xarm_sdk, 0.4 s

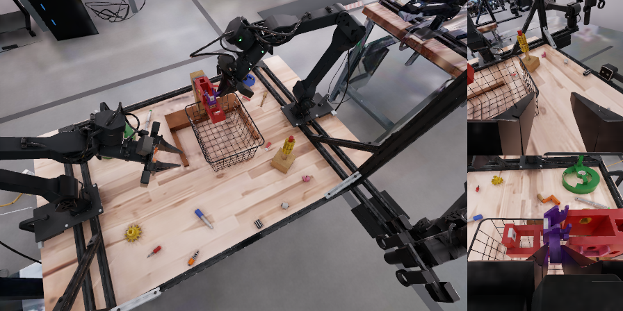R 62 -114 238, 3 70 -71, 100 -4 1, 11. L -97 103 214, -40 -82 -40, -86 49 -15, 36. Camera -445 102 774, 44 -23 -87, -46 -89 1
right.set_servo_cartesian([62.1, -114.1, 238.5, 179.6, -44.8, 88.0])
right.set_gripper_position(115)
left.set_servo_cartesian([-97.2, 102.7, 214.4, -159.5, -64.8, -138.6])
left.set_gripper_position(378)

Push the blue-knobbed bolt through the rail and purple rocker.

right.set_servo_cartesian([62.1, -114.1, 238.5, 179.5, -44.8, 88.0])
right.set_gripper_position(0)
left.set_servo_cartesian([-125.5, 115.6, 159.8, -164.3, -52.5, -148.6])
left.set_gripper_position(389)
